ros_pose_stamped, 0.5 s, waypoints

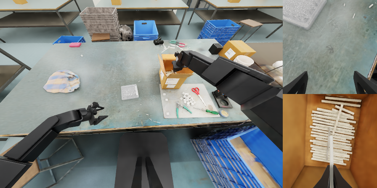R 724 -261 155, 22 3 -98, 11 -99 0, 4. L 380 274 111, 40 -58 -71, -82 -57 1, 66. Base. Camera 218 23 637, 50 0 -86, -1 -100 0
right_pose: {position: {x: 0.7236, y: -0.2613, z: 0.1550}, orientation: {x: -0.992, y: -0.055, z: -0.111, w: 0.007}}
right_gripper: {position: 0.0044}
left_pose: {position: {x: 0.3800, y: 0.2736, z: 0.1113}, orientation: {x: 0.819, y: -0.429, z: 0.336, w: 0.180}}
left_gripper: {position: 0.0663}
base: {forward: 0.0000, left: 0.0000, turn_left: 0.000}

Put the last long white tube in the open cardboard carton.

right_pose: {position: {x: 0.7231, y: -0.2641, z: 0.1237}, orientation: {x: -0.995, y: -0.029, z: -0.095, w: 0.000}}
right_gripper: {position: 0.0000}
left_pose: {position: {x: 0.3800, y: 0.2736, z: 0.1112}, orientation: {x: 0.818, y: -0.430, z: 0.336, w: 0.180}}
left_gripper: {position: 0.0674}
